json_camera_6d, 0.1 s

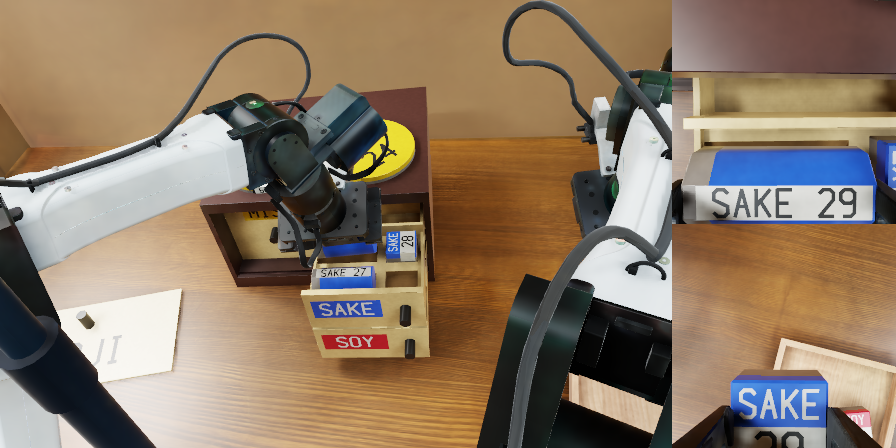R 289 1 618, 16 27 95, 99 -10 -13, 37. L 8 17 738, 26 36 90, 97 -11 -23, 76. Camera 700, -16 -69 -71
{"right": {"position": [0.289, 0.001, 0.618], "rotation": [-0.058, -0.956, 0.286, 0.986, -0.100, -0.133], "gripper": 0.037}, "left": {"position": [0.008, 0.017, 0.738], "rotation": [-0.014, -0.928, 0.372, 0.966, -0.108, -0.234], "gripper": 0.076}}

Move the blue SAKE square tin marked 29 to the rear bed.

{"right": {"position": [0.289, 0.001, 0.618], "rotation": [-0.058, -0.956, 0.286, 0.986, -0.100, -0.133], "gripper": 0.000}, "left": {"position": [0.009, 0.019, 0.740], "rotation": [-0.009, -0.927, 0.375, 0.966, -0.106, -0.236], "gripper": 0.035}}
